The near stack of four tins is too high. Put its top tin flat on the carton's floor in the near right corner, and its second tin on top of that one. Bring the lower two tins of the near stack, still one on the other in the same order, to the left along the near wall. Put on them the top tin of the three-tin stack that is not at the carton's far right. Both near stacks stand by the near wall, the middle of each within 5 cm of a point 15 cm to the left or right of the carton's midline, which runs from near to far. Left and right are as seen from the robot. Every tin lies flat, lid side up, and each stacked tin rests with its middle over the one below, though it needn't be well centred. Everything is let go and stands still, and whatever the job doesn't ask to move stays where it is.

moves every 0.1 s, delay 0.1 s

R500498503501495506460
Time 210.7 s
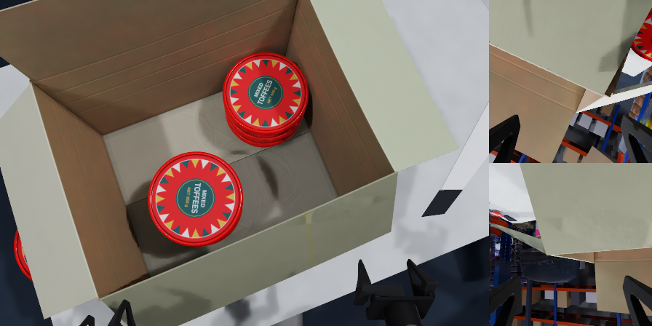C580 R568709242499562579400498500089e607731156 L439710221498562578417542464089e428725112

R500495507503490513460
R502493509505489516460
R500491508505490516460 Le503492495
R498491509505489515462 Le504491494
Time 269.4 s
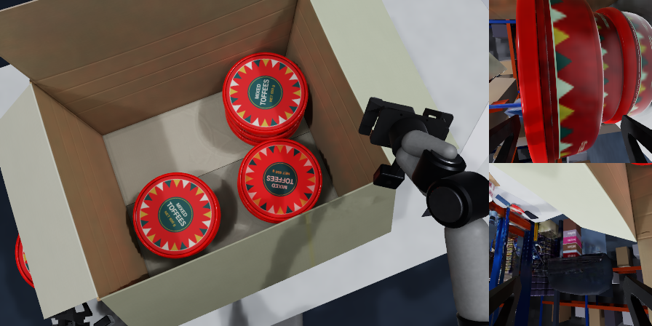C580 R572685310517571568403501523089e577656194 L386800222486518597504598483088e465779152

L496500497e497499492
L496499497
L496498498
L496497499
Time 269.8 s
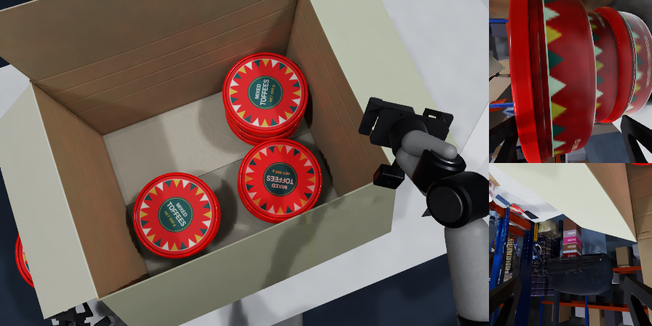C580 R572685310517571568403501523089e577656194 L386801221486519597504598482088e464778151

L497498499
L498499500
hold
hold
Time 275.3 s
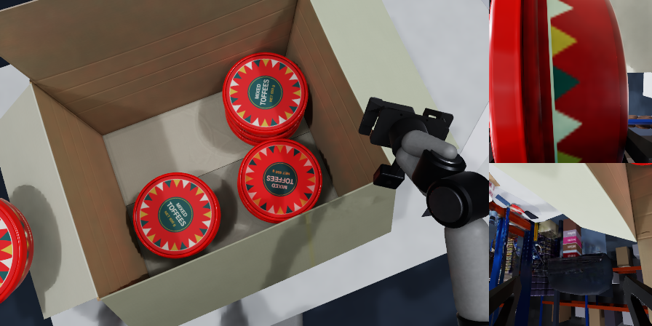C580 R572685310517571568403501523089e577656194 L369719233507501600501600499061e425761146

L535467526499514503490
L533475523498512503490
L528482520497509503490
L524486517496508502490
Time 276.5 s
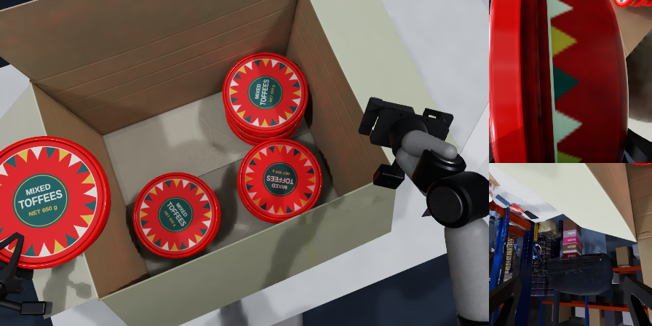C580 R572685310517571568403501523089e577656194 L405703256547519586488598485061e411750155

L514497510497503503490
L518500513495504503490
L522502516493505504490
L517498510496503504490e495495512
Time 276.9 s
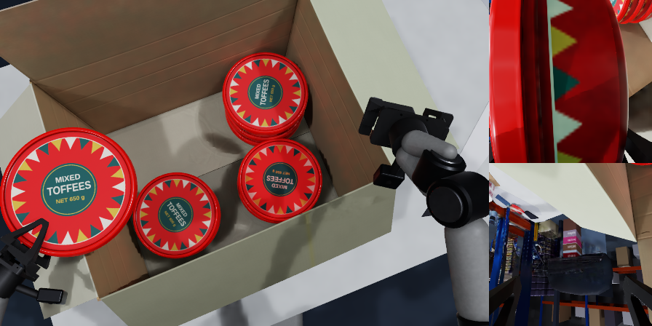C580 R572685310517571568403501523089e577656194 L415704261553527580482596480061e407745158

L510498508498501503490e498498511
L506500508498500502490
L505502508498500502490
L504502507498500503490
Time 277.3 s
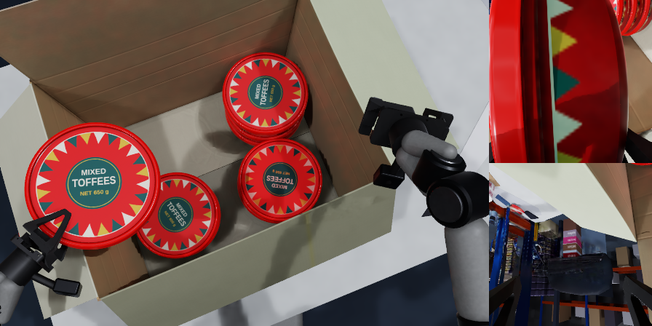C580 R572685310517571568403501523089e577656194 L423704265557533575476594476061e405743161

L503500506499500502490
L501499506499499502490
L499499505
L498499504500498501490
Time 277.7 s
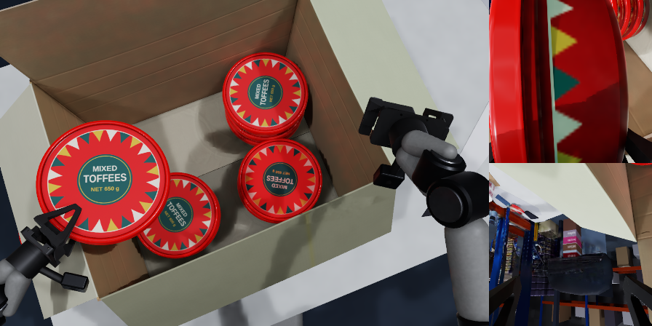C580 R572685310517571568403501523089e577656194 L426705267558537573473593474061e404741163

L497499504500499501490
L497498505
L498498504500499501490
L495497503
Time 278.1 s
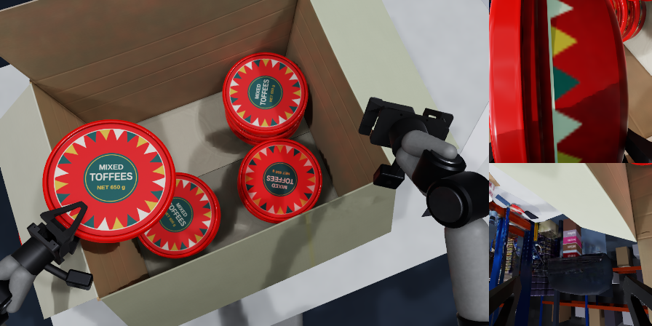C580 R572685310517571568403501523089e577656194 L428706268559539571471592474061e403740164

L494498503
L493497502
L493498502
L493497502501497500490
L492497502501497499490
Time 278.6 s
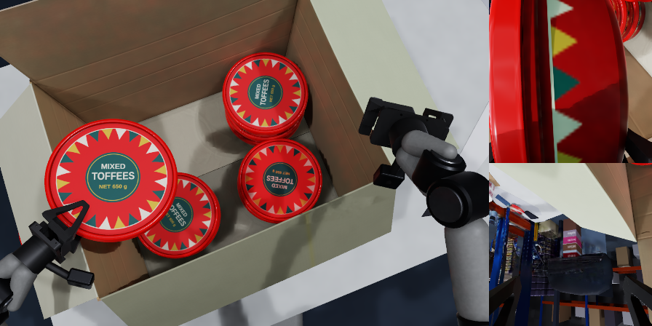C580 R572685310517571568403501523089e577656194 L429706268559539571471592473061e403739164

L494497501
L496497500
L496498500
L497499500
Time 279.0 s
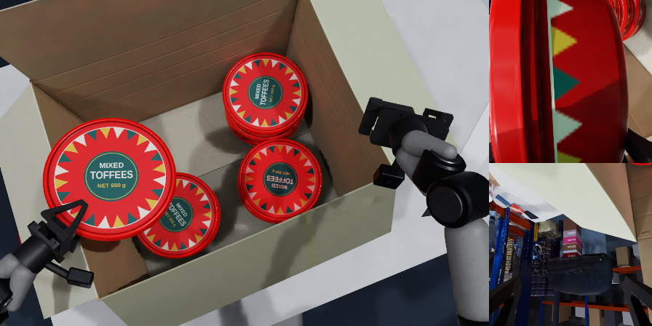C580 R572685310517571568403501523089e577656194 L428705268558539572471592473061e403739164

L497499500
L498500500
hold
hold
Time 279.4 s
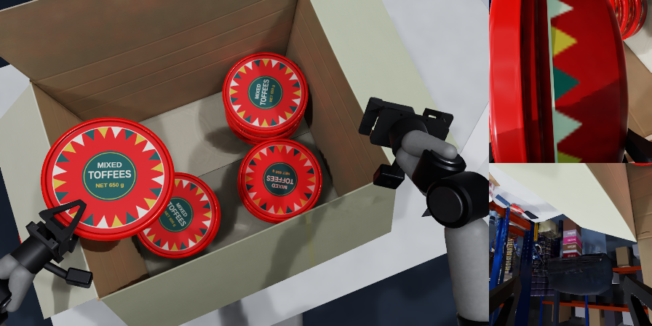C580 R572685310517571568403501523089e577656194 L428705268557539572472592473061e403738164

hold
L513506503495501505490
L527512505490502509490
L529513503490503509490
L532515503491504510490
L529516507489503510490
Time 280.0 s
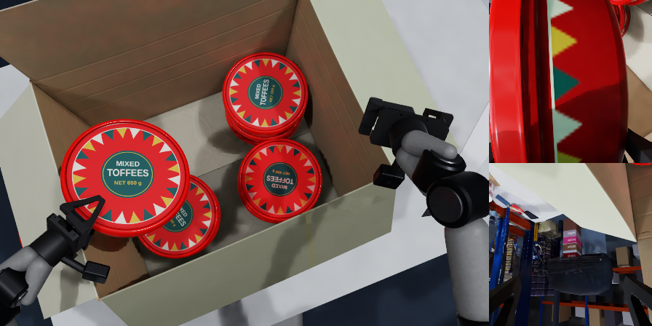C580 R572685310517571568403501523089e577656194 L435708270555550567464587465061e401735166

L526516506490503510490
L528519506491504509490
L528521510491503509490
L527522512492503509490
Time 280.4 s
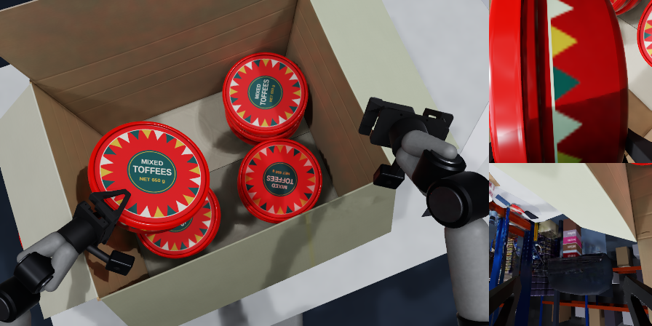C580 R572685310517571568403501523089e577656194 L445714273551563559455577456061e399727169

L529520510494504508490
L529521511495504507490
L526523511495504507490
L526524510496504506490
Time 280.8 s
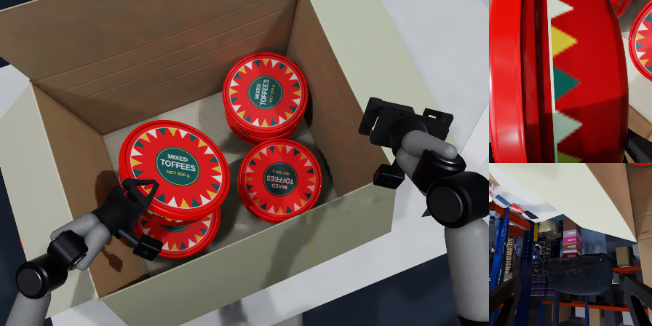C580 R572685310517571568403501523089e577656194 L456722278548572551447570452061e397715176

L527524510497504505490
L525524509497504504490
L524526508498505504490
L524528509498506503490
